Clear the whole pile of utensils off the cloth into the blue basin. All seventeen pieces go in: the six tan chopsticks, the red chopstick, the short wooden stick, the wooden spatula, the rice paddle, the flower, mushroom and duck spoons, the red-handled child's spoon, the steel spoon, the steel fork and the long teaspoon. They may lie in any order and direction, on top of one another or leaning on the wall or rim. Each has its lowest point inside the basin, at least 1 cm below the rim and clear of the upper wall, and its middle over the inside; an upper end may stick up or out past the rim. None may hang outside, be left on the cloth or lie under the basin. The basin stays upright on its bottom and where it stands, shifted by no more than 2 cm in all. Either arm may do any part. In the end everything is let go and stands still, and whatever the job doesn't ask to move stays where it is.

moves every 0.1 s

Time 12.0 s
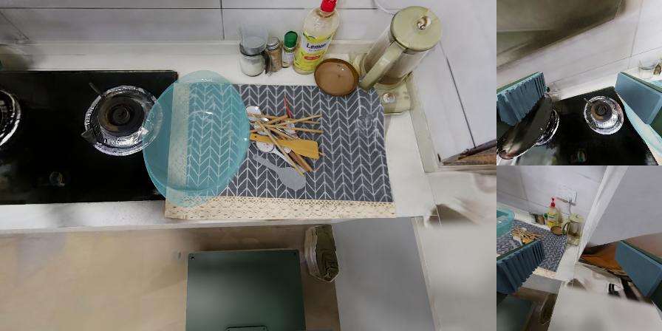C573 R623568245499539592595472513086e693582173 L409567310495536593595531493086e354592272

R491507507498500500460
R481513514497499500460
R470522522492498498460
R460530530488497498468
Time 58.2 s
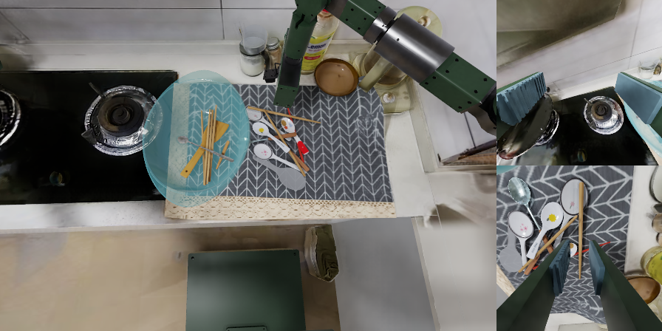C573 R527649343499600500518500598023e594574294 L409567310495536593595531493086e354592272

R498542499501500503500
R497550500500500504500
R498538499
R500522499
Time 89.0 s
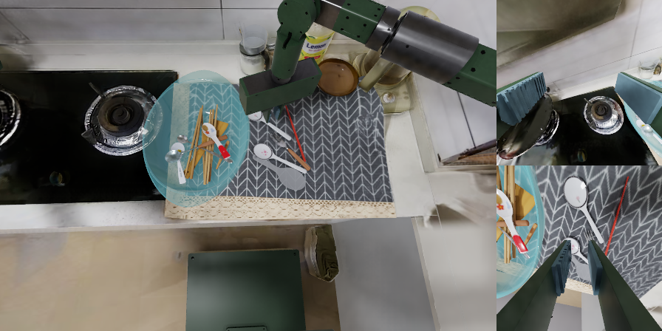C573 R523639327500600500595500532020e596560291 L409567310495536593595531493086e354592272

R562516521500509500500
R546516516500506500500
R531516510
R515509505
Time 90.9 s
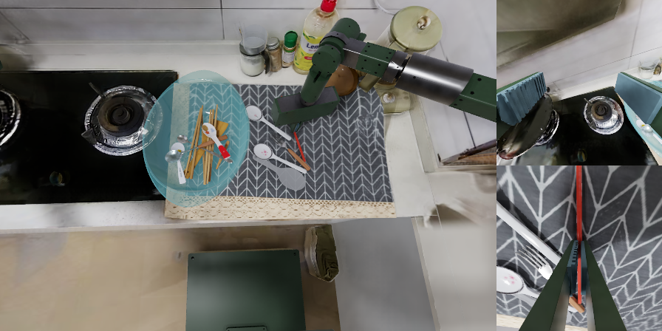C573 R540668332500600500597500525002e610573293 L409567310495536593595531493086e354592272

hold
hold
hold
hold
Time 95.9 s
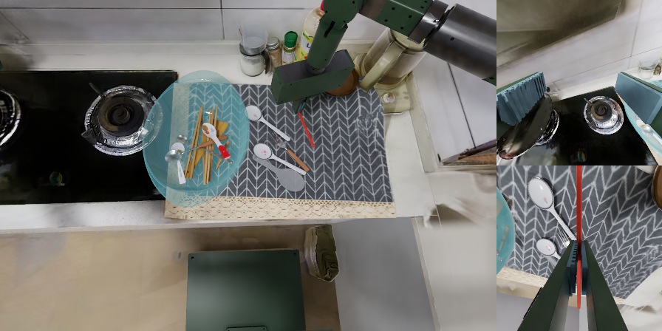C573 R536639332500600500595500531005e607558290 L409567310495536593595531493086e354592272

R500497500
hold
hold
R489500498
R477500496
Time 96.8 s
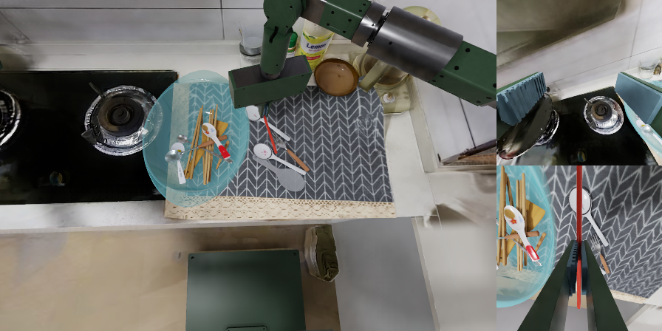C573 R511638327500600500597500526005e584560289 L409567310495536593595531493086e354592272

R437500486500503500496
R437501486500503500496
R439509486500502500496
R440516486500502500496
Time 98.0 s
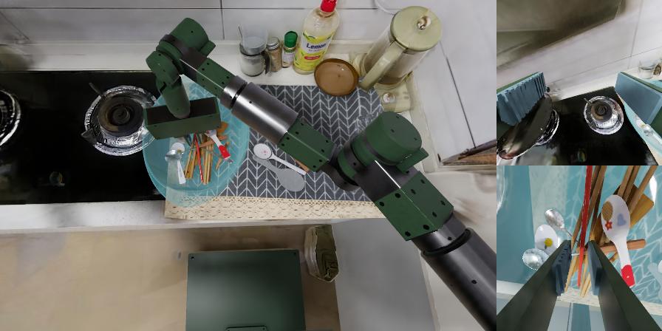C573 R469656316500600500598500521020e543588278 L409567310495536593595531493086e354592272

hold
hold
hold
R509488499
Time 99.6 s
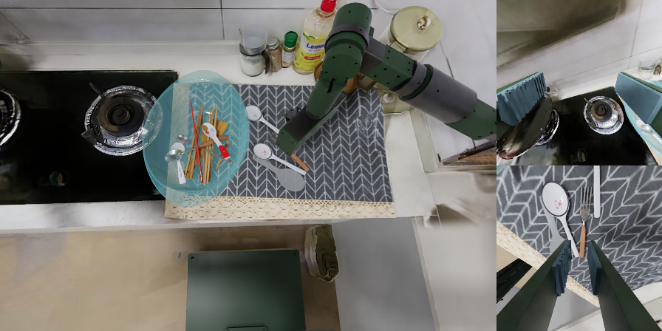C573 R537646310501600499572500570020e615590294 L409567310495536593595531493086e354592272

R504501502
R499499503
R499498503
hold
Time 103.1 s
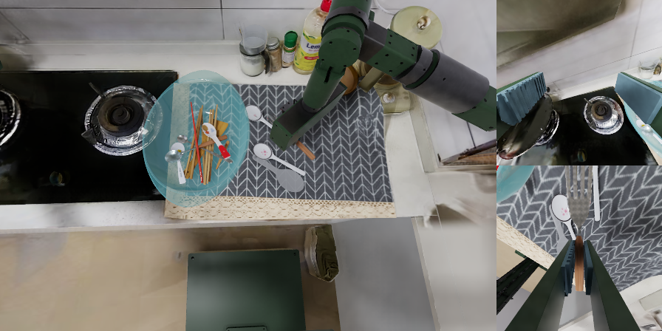C573 R530639310501600499575500567010e609581294 L409567310495536593595531493086e354592272

R444500496
R438500494
R436500493e439487496
R436500494e438485492
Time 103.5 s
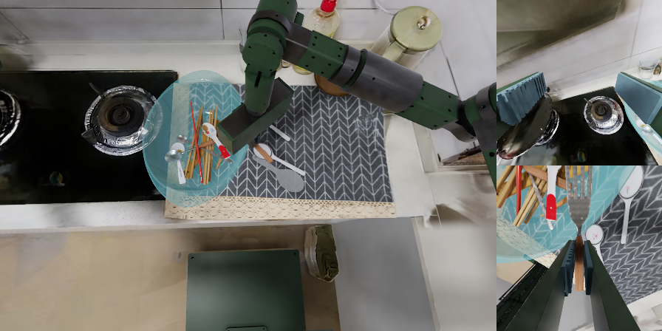C573 R507639309500600499575500566010e587579294 L409567310495536593595531493086e354592272

R437499494
R437506493
R437512493
R452527494
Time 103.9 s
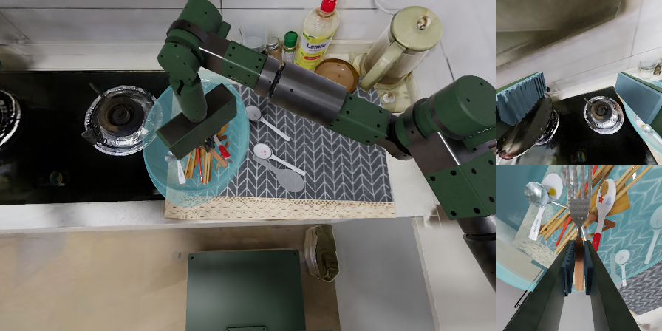C573 R477643305500600500574500567010e559578286 L409567310495536593595531493086e354592272

R466541495
R481535495
R494524497
R499512500500500500516
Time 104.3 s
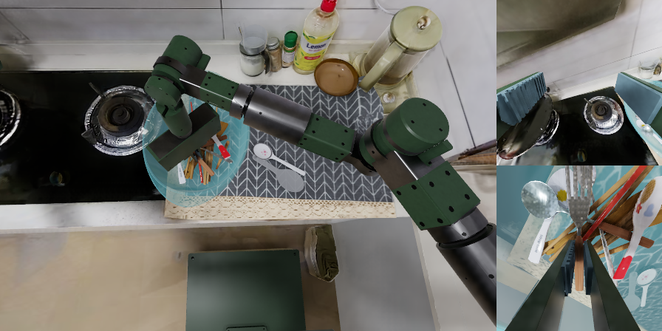C573 R471655305500600500575500567014e551585283 L409567310495536593595531493086e354592272

R499503500500500500516
R500501500500500500507
hold
hold
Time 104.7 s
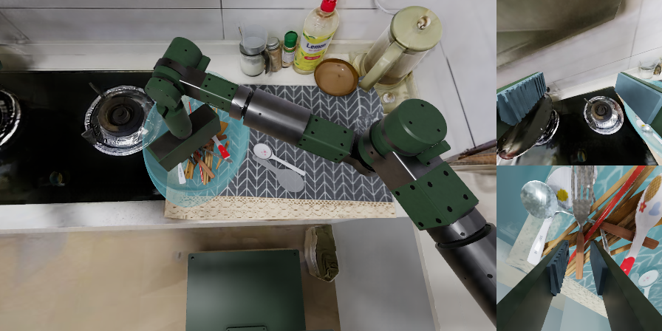C573 R471656305500600499575500567026e551585283 L409567310495536593595531493086e354592272

hold
R506490503
R513479506
R527467514500498500500
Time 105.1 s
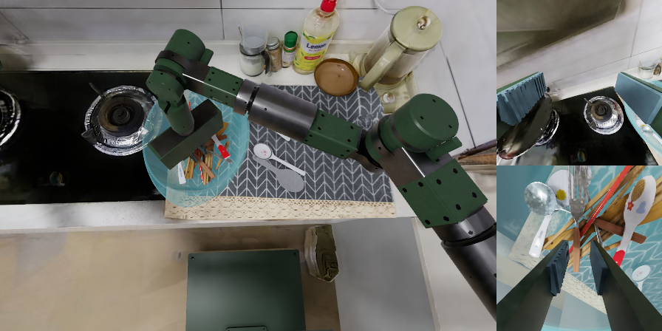C573 R475650306500600500573500568026e555582284 L409567310495536593595531493086e354592272

R538459519500497500500
R548468524500496500500
R556480528500495500500
R559492530500495500500
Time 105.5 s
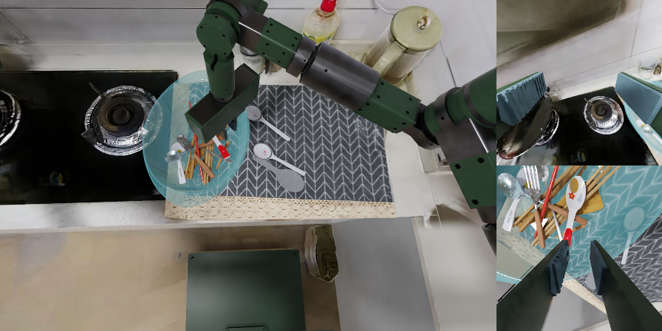C573 R495639317500600500568500573026e573576291 L409567310495536593595531493086e354592272

R560500531500495500500
R559509529500496500500e552498507
R557516527500497500500e550500504
R542517520
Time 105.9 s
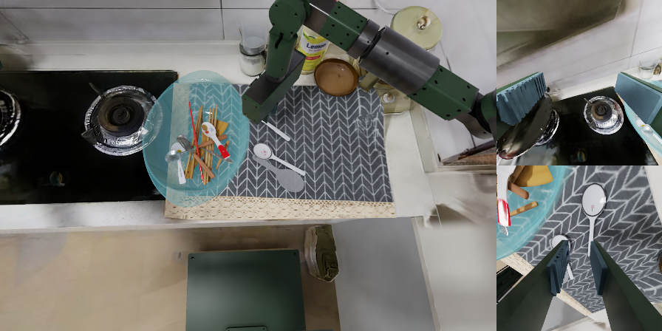C573 R518642329501600500563499578026e591576294 L409567310495536593595531493086e354592272

R528515513
R514508507
R503502502
hold
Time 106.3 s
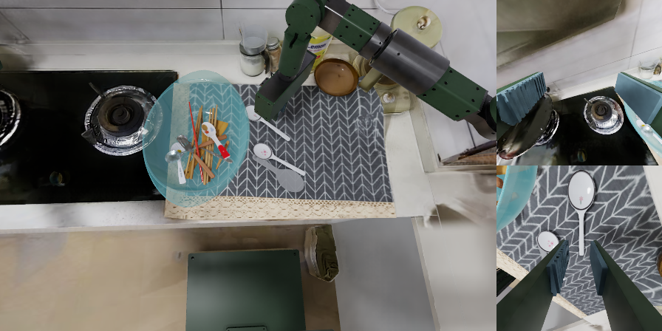C573 R524646332501600499563500577026e597579295 L409567310495536593595531493086e354592272

hold
R502515500500499500500
R503530500500498500500
R504545499
R503553500500498500500
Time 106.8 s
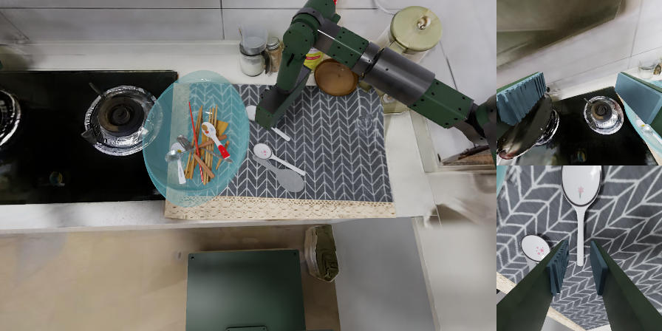C573 R525660332500600500561500579026e599585295 L409567310495536593595531493086e354592272

R502540499
R501523499
R500511500500500500474
R500504500500500500474
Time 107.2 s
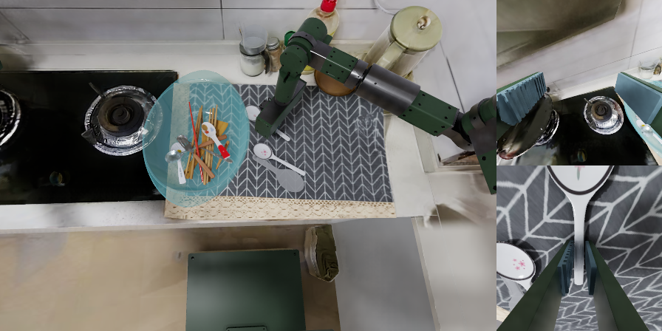C573 R525669332501600499561500579014e599591296 L409567310495536593595531493086e354592272

R500501500500500500486e500496500
R500500500500500500487
R500500500500500500487
hold
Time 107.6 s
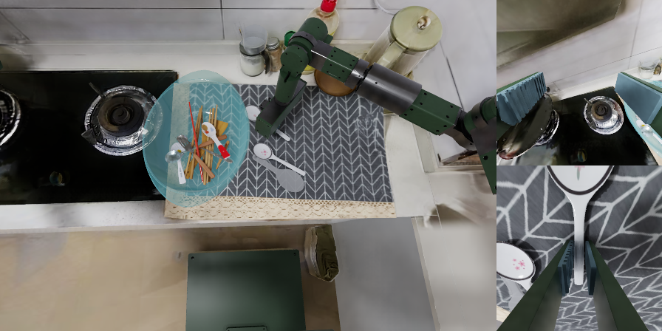C573 R525669332500600499561500579014e599589295 L409567310495536593595531493086e354592272

hold
R501492500
R501484501
R504470502
R508458503
R506449503
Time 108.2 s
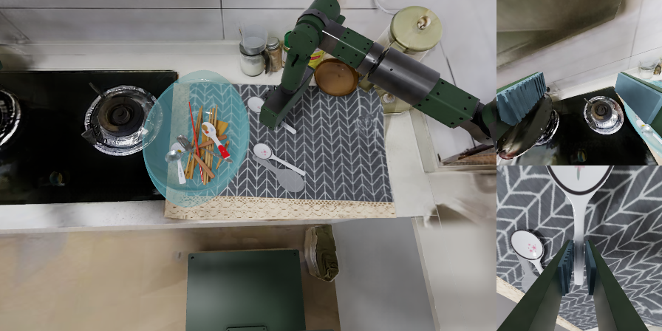C573 R528656333501600500561500579014e601582295 L409567310495536593595531493086e354592272

R502445501
R500457501
R500471501e499478496
R500486500e500486498
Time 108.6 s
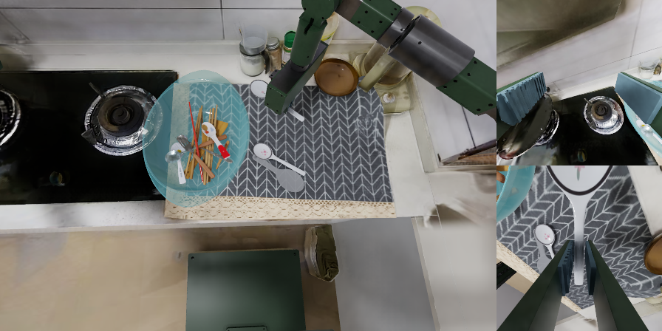C573 R529640333501600499561500579014e601573294 L409567310495536593595531493086e354592272

R500496500
hold
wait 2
R488500495
R477500491
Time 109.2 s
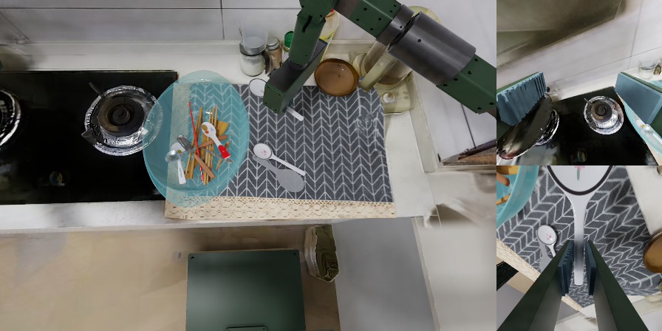C573 R526639332501600500561499579014e597571294 L409567310495536593595531493086e354592272

R459500483
R445500477
R440500475
R439500475
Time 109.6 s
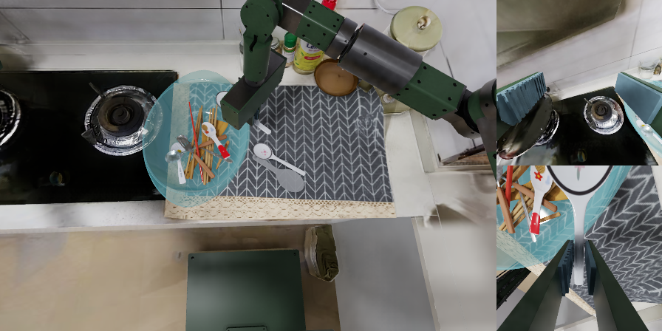C573 R504639322501600499562500579014e580572292 L409567310495536593595531493086e354592272

R440504474
R442509475e447499485
R457526482e461509489
R472541487
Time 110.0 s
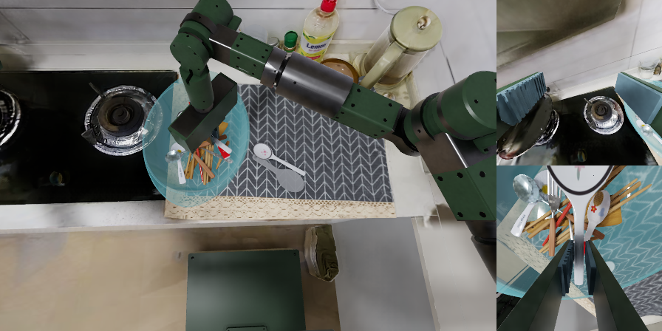C573 R482646312500600500560500580014e561574286 L409567310495536593595531493086e354592272

R486535492
R496525497
R499513500500500500516
R500504500500500500516
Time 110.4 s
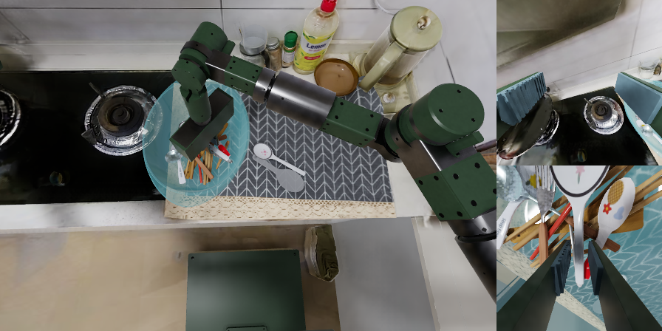C573 R480656312501600499561500579025e559580286 L409567310495536593595531493086e354592272

R500501500500500500508
hold
hold
hold
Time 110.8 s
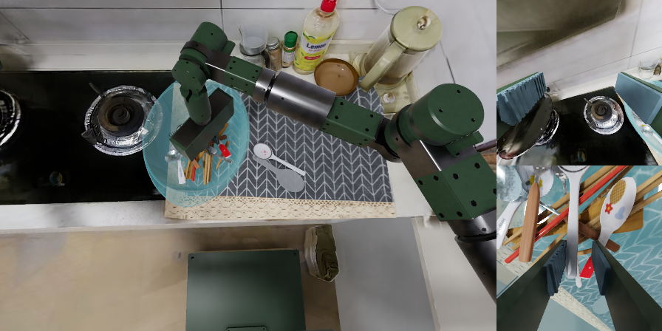C573 R480656312501600499561500579029e559580286 L409567310495536593595531493086e354592272

hold
hold
hold
R506487499
R512474498
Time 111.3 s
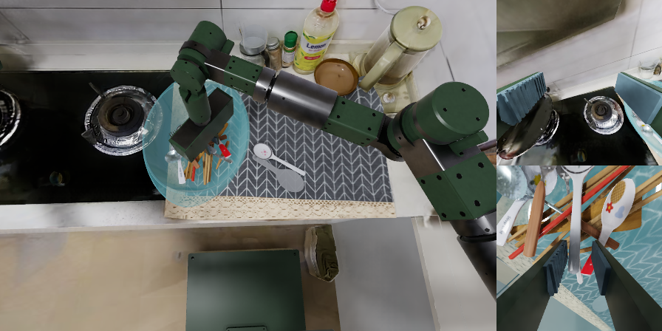C573 R481653311501600500560500580029e561578287 L409567310495536593595531493086e354592272

R528463496500497500493
R545457496500495500493
R558472495500494501500
R566489494501492501500
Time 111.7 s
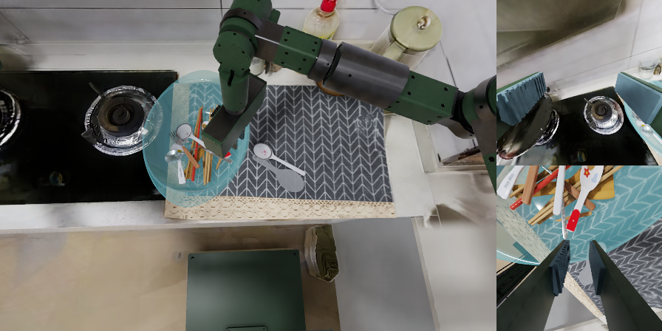C573 R501639309500600500553500585023e582569291 L409567310495536593595531493086e354592272

R569505495500493500500
R567515494500494500500
R550517495500496500500e550497497
R534516498e533497496
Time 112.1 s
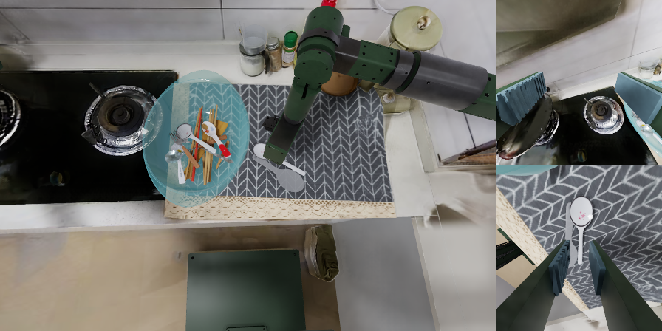C573 R527645307501600500547500588023e607569293 L409567310495536593595531493086e354592272

R516508499
R504502500
hold
hold
R500515500
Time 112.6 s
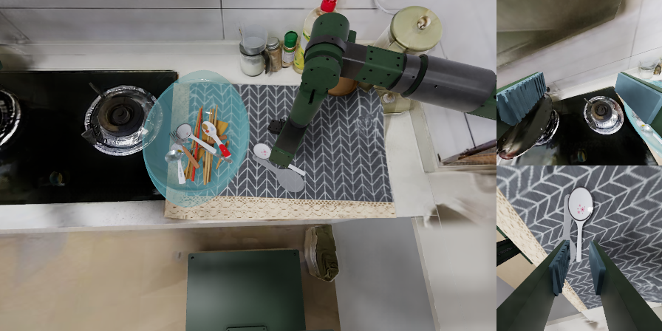C573 R528647307500600500546500589023e609570293 L409567310495536593595531493086e354592272

R500531500500501500500
R501544500
R501553500500502500500
R500539499
